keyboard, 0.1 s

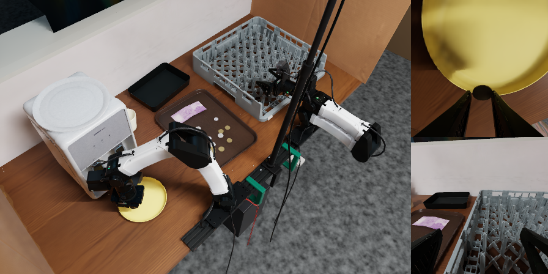R 259 946 1023, -78 8 63, 63 2 78, 93. L -250 1062 490, 1 100 -1, 100 -1 -7, 25. Camera 1134, 1 80 60, 100 -1 0

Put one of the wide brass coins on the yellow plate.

L> d1 f5 x4
